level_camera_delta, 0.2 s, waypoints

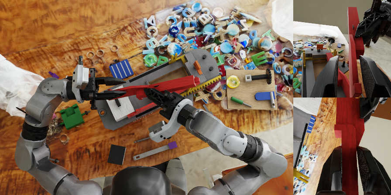R 7 618 155, -72 41 56, -41 -90 14, 17. L -63 621 171, 100 -1 6, 5 -17 -98, 24. Camera 846, 0 97 23, 100 0 0

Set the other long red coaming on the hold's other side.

R500500500500500500483 L512497497501501500499
